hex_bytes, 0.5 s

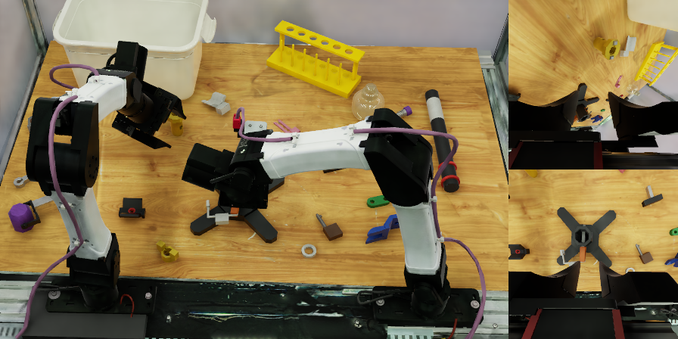R -17 1088 850, 4 72 69, 100 1 -7, 36. L -177 1083 1026, 21 86 46, 45 -51 73, 62. Camera 1199, 0 77 64, 100 0 0

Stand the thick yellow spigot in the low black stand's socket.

7917578527DD7F481099A8D48FD8899676C25034FA
